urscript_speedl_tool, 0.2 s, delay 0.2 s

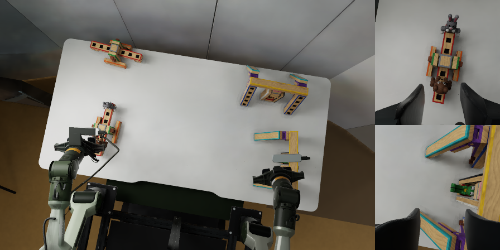R 310 1078 -39, 13 94 32, 98 -18 11, 43. L -357 1068 71, -2 89 46, 100 3 -2, 41. Camera 1295, 0 99 11, 100 0 0

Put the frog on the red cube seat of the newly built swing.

speedl(in_tool([0.000, 0.004, -0.041, 0.01, 0.20, 0.65]), a=5) # right
rq_move(142) # right
speedl(in_tool([0.000, 0.000, 0.000, 0.00, 0.00, 0.00]), a=5) # left
rq_move(149) # left
